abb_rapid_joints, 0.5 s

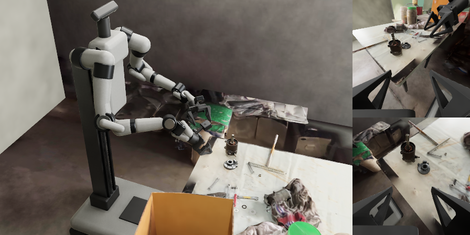R joints -7 25 -25 -105 2 45 -31, 565 -47 122, 45 54 -71, 77 -64 0, 89. L joints 27 38 4 -115 14 3 -39, 476 167 104, 66 -67 -34, -71 -70 0, 89. Torso joints 720. Base. Camera 994 -1426 1274, -32 76 -56, 92 39 0
T_ROB_R: MoveAbsJ [-7.5,24.9,-24.9,-105.3,2.1,44.6,-31.2], vmax, fine, tool0;
T_ROB_R: g_MoveTo 89.5;
T_ROB_L: MoveAbsJ [27.4,37.9,3.9,-115.5,14.1,2.8,-39.3], vmax, fine, tool0;
T_ROB_L: g_MoveTo 89.4;
Set_torso [720.0];
Set_base [0.0,0.0,0.0];

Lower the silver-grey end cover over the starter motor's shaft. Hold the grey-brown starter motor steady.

T_ROB_R: g_MoveTo 89.4;
Set_base [24.9,3.0,0.0];
